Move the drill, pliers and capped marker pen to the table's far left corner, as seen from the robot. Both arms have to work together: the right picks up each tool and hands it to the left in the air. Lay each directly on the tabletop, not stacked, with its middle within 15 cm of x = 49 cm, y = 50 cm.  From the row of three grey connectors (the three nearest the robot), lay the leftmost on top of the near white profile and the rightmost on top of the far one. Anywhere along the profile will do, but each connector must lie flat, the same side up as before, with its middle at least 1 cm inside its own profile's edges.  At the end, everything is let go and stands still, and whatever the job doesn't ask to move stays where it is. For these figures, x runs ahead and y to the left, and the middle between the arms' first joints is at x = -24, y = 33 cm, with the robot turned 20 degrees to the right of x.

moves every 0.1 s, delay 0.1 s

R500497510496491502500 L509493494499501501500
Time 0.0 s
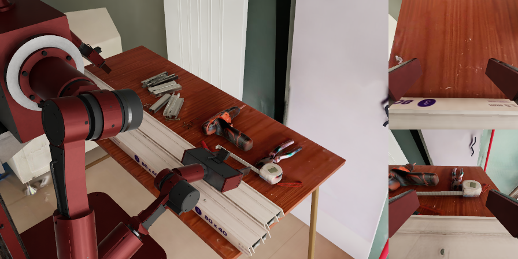C539 R532697457566540564570499428092e443693348 L399709621540582540569502427092e323702562

R501490522494482503500 L515490488497501504500
R503484534490471503500 L526482481496502507500
R503484542486463504500 L536476474495504508500
R505484544484460503500 L542474472495504508500
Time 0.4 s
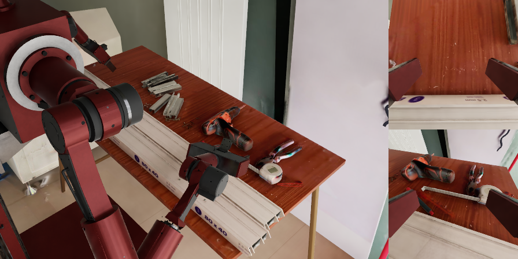C539 R531696468539553575590497456092e474691348 L408702614536587534567502425092e337699565

R507485544483460501500 L544475470495504508500
R507487545484460500466 L545477469494504508492
R504491546484459499466 L546478468494504509492
R504493545484461498490 L547480468494504509500
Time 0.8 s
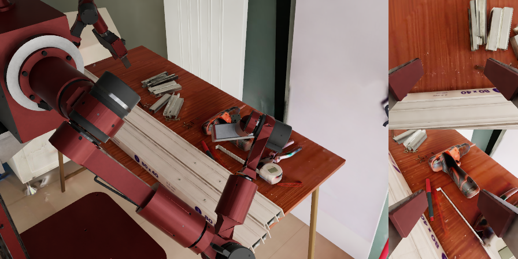C539 R533694486491574567598495519065e516681374 L428691601528593524562502421087e366687568

R504496544485462496500 L547481468494504509500
R504496535489471496500 L547483468494504509500
R503497526492480497500 L548485466494504509500
R502496514497490498500 L547487466494504509500
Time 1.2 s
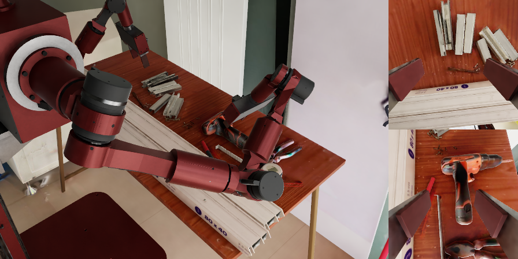C539 R533693502467586540576499565059e532668408 L449683587518597514556502417086e388671563

R501495505e496500512 L547487467494505509500
R501497501e494505507 L545488468495504509500
R500498502 L543487469495504508500
L532490477496503506500
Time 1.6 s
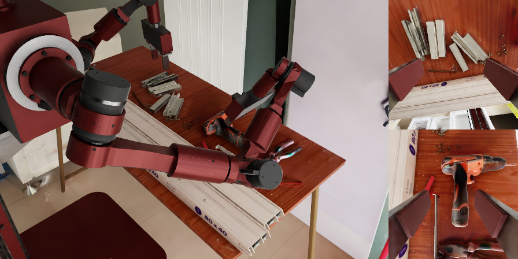C539 R534693504466587536573500568059e531666415 L470678572506600504550500413086e404652557

R501498501 L522493485497502505500
R501498500 L510498493499501503500
Re497502504
Re496503504 L497503502
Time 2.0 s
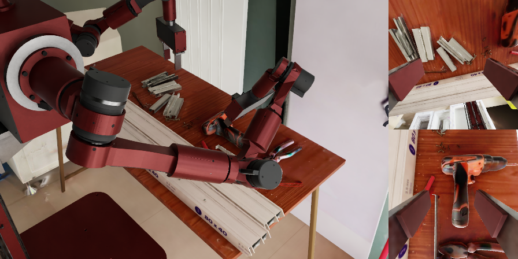C539 R534693504466587536573500568059e531666415 L480674566502600499547498412086e411639555

L497503502
L497503502
L498502501
hold
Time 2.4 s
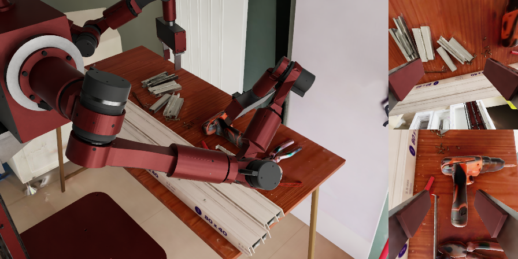C539 R534692504466587537573500568059e531667416 L479674566502600499547499412086e411639555

hold
hold
hold
R500510506
R501520511
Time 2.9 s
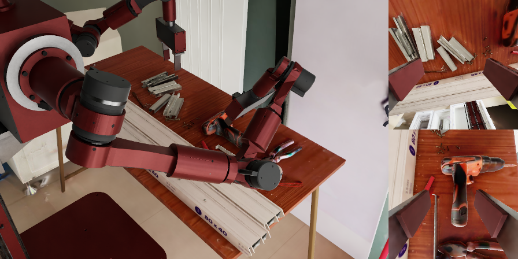C539 R534693505466587537573500568059e530667416 L479675566502600500548499412086e411639555

R500531514
R501538517
R500536510e486513508
R499531503e486514503
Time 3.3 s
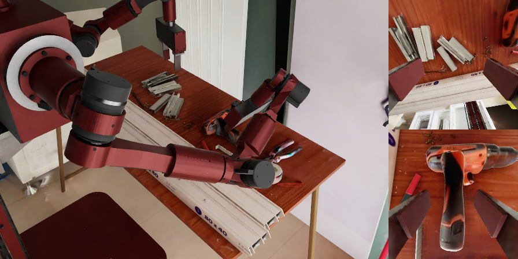C539 R534706511466587537573499569059e527670418 L479675566502600500548499412086e411639555

R499525501
R499520500
R500510500500500500460
R500502500500500500460
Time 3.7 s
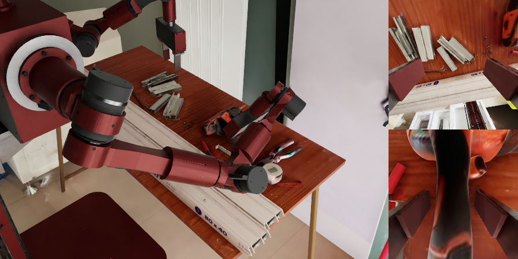C539 R534716511466587537573500568050e523674418 L479675566502600500548499412086e411639555

R500500500500500500461
R500500500500500500461
R500500500500500500461
hold
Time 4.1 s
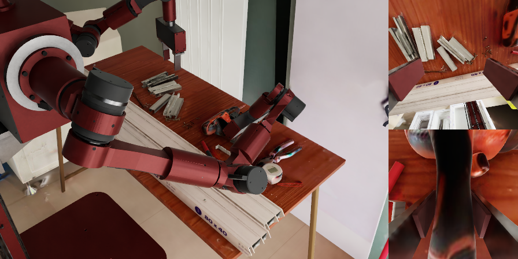C539 R534717511466587537573500568040e523674418 L479675566502600500548499412086e411639555

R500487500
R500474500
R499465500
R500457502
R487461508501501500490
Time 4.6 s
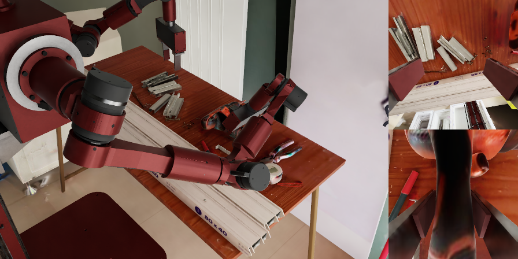C539 R533707510466587535573502568040e524672420 L479675566502600500548499412086e411639555

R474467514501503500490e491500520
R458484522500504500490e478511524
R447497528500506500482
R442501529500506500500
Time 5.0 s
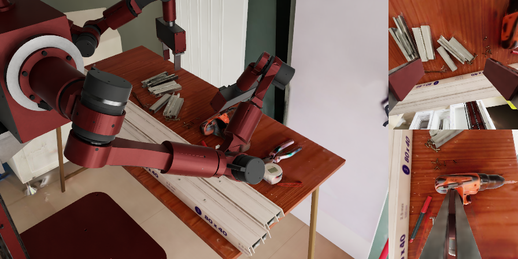C539 R521694518468587538577500564000e521672428 L479675566502600500548499412086e411639555

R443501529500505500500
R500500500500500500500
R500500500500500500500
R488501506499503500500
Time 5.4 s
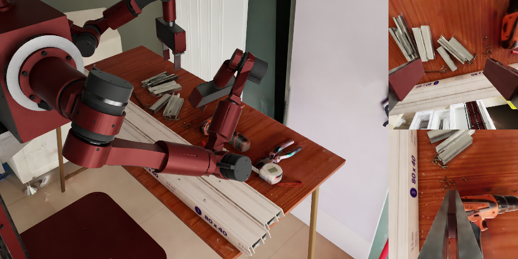C539 R507695524470587539580501560000e514676433 L479675566502600500548499412086e411639555

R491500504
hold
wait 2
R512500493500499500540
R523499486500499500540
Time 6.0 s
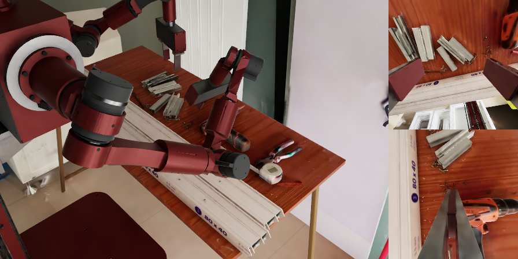C539 R506695525470587540580500560011e513675434 L479675566502600500548499412086e411639555

R538498476500498500537
R549497469500497500518
R553497467500497500500
R553497467500497500500
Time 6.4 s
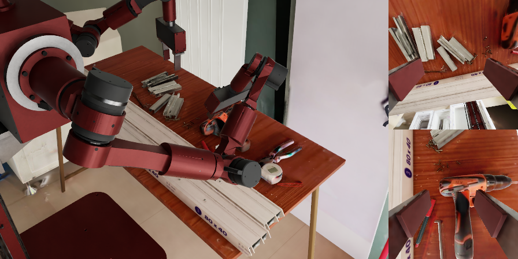C539 R523695514469587538578500563059e521673426 L479675566502600500548499412086e411639555

R540497474e512492487
R529498482500499500500e506496493
R513500492
R504500498
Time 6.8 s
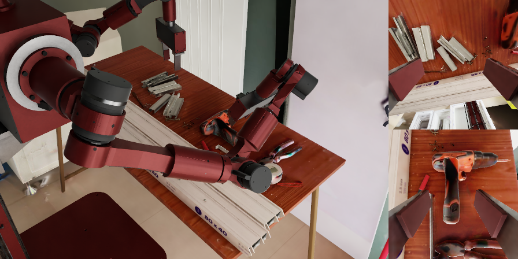C539 R538694505467587537576500565059e526669421 L479675566502600500548499412086e411639555

R500500500
hold
R495508505
R490517509500499500500
R486526513500498500500
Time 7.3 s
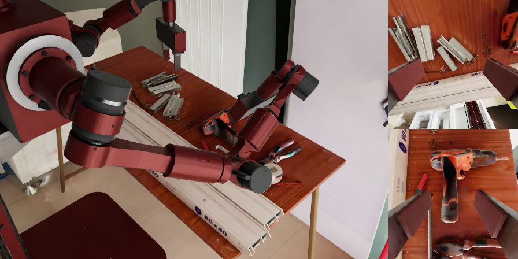C539 R538695506468587538575500566059e526670421 L479675566502600500548499412086e411639555

R483534516500497501500
R488533510
R496530503
R499525500
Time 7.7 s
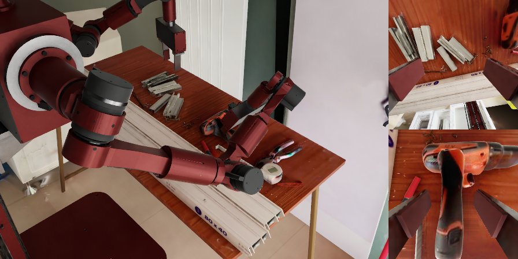C539 R532709511466586537573500568059e521675422 L479675566502600500548499412086e411639555

R499519499e491509499
R500510500500500500460e493506501
R499503500500500500460
R500500500500500499461
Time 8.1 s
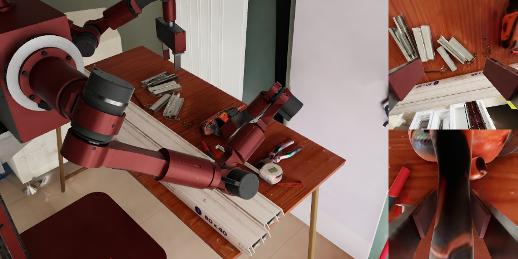C539 R532716511466587536573501568040e518677421 L479675566502600500548499412086e411639555

R500500500500500500461
R500500500500500500461
hold
R500488500
R500475500
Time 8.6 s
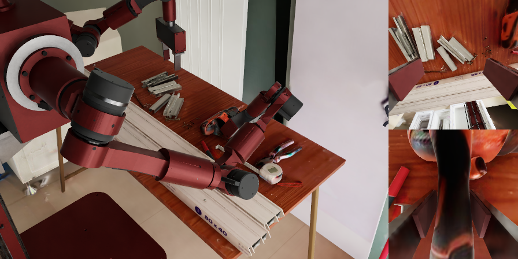C539 R532715511466587536573500568040e518677422 L479675566502600500548499412086e411639555

R499466500
R500458502
R487464508501501500490
R474470515501503500490
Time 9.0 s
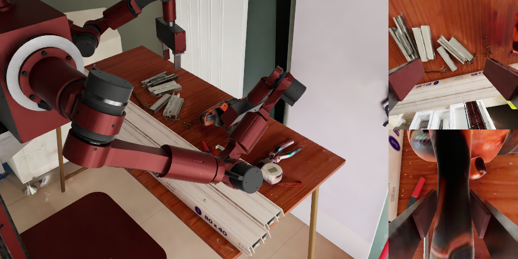C539 R531702510466587535575502566040e520674425 L479675566502600500548499412086e411639555

R458484523501504500490
R449497528501505500490
R445501529500505500490e464516525
R444501529500506500490e462514526
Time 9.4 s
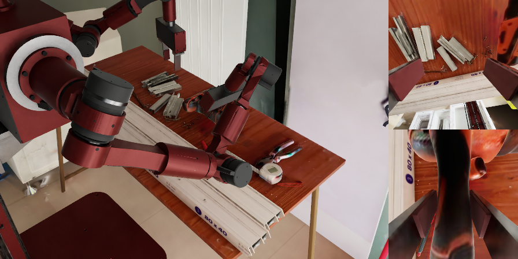C539 R513696520469587538580502560040e512677432 L479675566502600500548499412086e411639555

R443500530501505500490
R445500530501505499490
R447500528501505499490
R449500527501505500490
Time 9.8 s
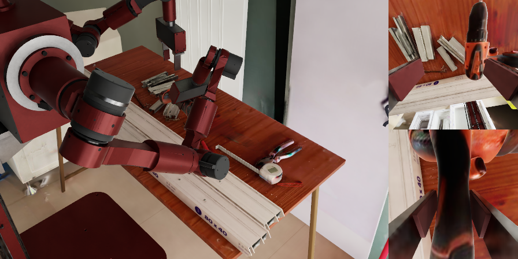C539 R489697533474588541585501552040e497681442 L479675566502600500548499412086e411639555

R461500521500504500490
R472499515
R486499508
R496499502
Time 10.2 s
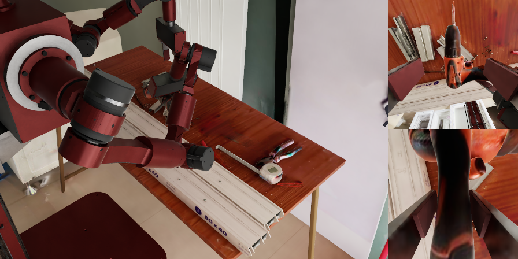C539 R474697540476588542588501548040e488682448 L479675566502600500548499412086e411639555

hold
hold
hold
L498515500
L496530499
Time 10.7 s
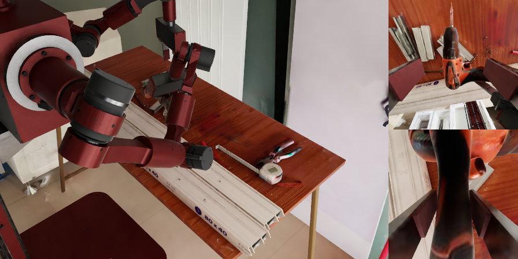C539 R474697540476588542588501548040e487682449 L479676566502600500548499412086e410640554

L494542499
L494548499
L496540499
L498529499
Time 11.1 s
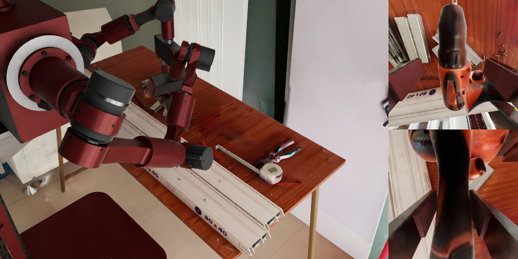C539 R474697540476588542588501548040e487682449 L477693566501600499548499412086e406651553

L499514500500500500460
L499504500500499500460
L500501500500500500460
L500500500500500500460
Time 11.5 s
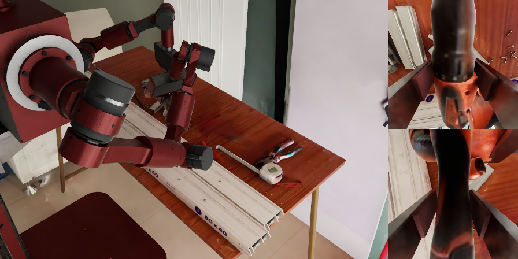C539 R474697540476588542588501548040e487682449 L476699566501600499548499412048e404654553

L500500500500500500460
L500500500500500500460
R500499500500501500519 L500500500500500500460
R500499500500501500519
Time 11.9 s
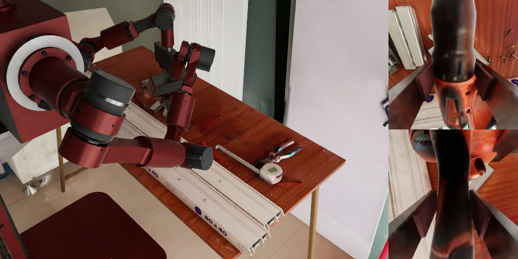C539 R474697541476587542588501548043e487681449 L476699566501600499548499412045e404654553

R503489495500500500511 L500500500500500500460
R506479489 L501499500500500500460
R514467483500503500500 L501499500500500500460
R522461476499505501500 L500500500
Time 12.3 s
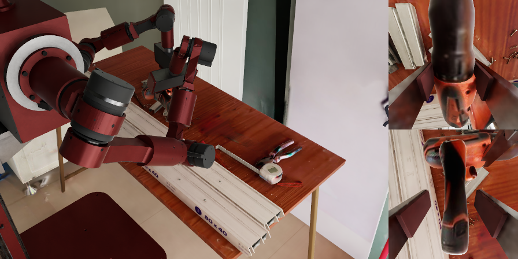C539 R476689538476587543588500548060e490680450 L476700567500600500549500413044e404655553

R538480476496512501515 L492500510
R553501478494520501515 L484500519500498500490
R557509478494522501500 L473501532500497500490
R558511478494522501500 L466501542500497501490
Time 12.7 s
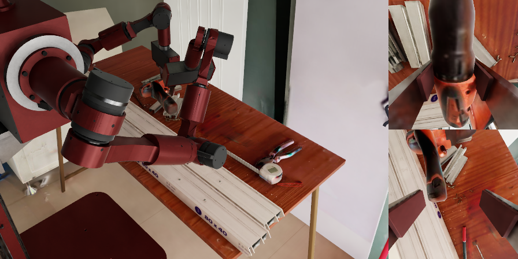C539 R494682529484589543596504529074e498676448 L471699572501600499549499413044e401658556

R557512478493523501500 L462501547500496501490
R557512478493523502500 L461500549500496500490
R557512478494522502500 L461500548500496500490
R557512478494522501500e512497491 L460500549500496500490
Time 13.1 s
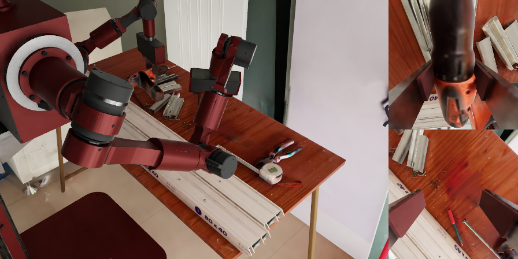C539 R518688519495593537600508495074e506676441 L455699592501600500554500416044e392665567

R558512478493523501500e512494493 L460500549500496500490
R556511478493523502500 L461500549500496501490
R556511478494522501500 L461500549500496501490
R557512478494522501500 L460499549501496500490
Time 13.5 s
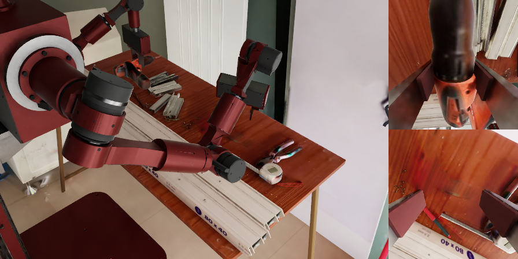C539 R542693510504596527592507461074e512673438 L438699613500600500559500419044e382668579

R557511478493523502500 L460499549501496500490
R557511478493523502500 L461499549500496500490
R554510479494521501500 L461499549500495500490
R552510479494520501500 L460499549500495500490
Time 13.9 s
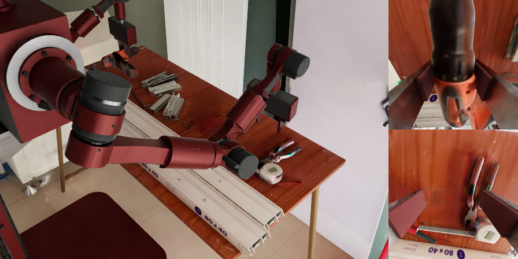C539 R567699501509598515574504433074e520667437 L421699633500600500563500422044e371668592

R539507484496516501500e510482507 L463503545500496500490
R527504489497511500500e505486507 L464507544500497500490
R513502494498506500500 L476521530
R503500498 L486533517500498500490
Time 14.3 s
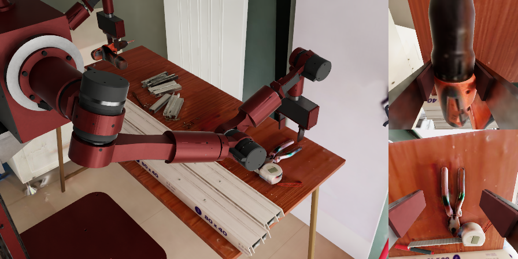C539 R582702495510599508559500419074e524660438 L406702652500600500567500425044e360667601

L494532506
L498526502
L500520500
L500516500
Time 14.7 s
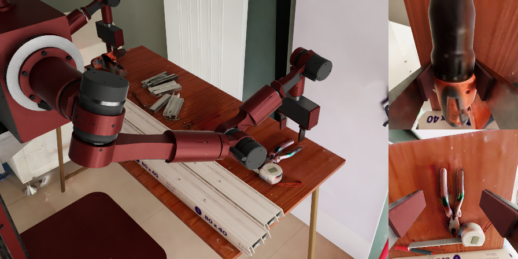C539 R582701495511599507558500419074e524659438 L403714655501600500568499426044e355670601

L500508500
Re497500504 L500502500
Re497500504
hold
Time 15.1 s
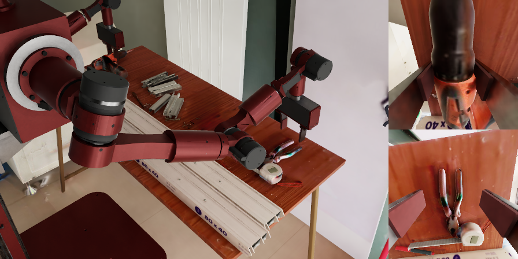C539 R583701495511599507557499418074e524659439 L404716655501600501568500427044e355671600

hold
hold
hold
R505512505500499500500 L499500501500500500535
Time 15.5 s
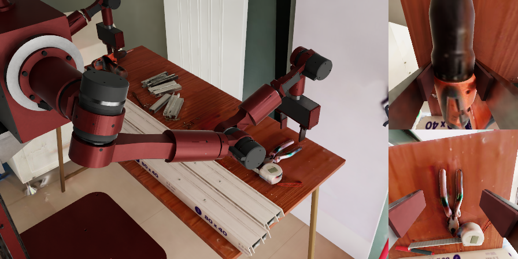C539 R583701495511599507557500418074e524659439 L404716655501600501568500427044e355671600

R510524510 L500500500500500500535
R507533507500499500500 L500487500500500500523
R503538503 L499474500
R500532501 L500460501
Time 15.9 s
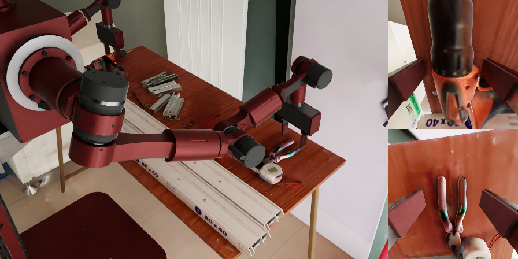C539 R586711498511599508558500419074e523659440 L403713655500600500567500426078e356670601

R499524500 L500451501
R500512500500499501460 L501458501
R500503500500500500460 L501468501
R500500500500500500460e496501504 L500484500
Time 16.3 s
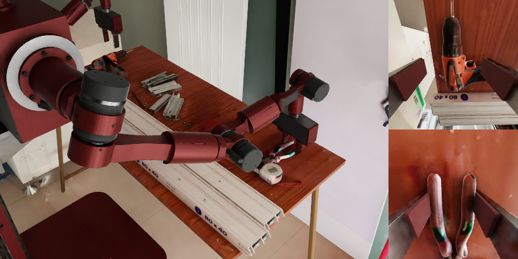C539 R586720498511599507559500419050e522662439 L404695655501600500567500426078e359663605

R500501500500500500460 L500496500
R500500501500500500460
R500500500
hold
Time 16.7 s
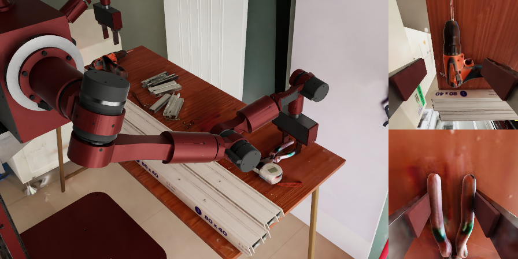C539 R586720498511599507559499419050e521662440 L404693655501600500567500426078e360661605

hold
R500495508 L507499489501501499500
R500490516 L514498478502503497500
R500473511 L523498463502506495500
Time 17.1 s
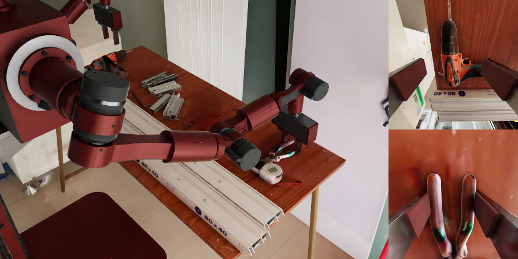C539 R585720499510599507559499419050e521660442 L405692652503600501567499425078e361663603

R501455504 L530498452502508494500
R489454506500502500490 L533498447503509493500
R478457510500504500490 L534497445503509493500
R461477519500507500490 L534497445503509493500
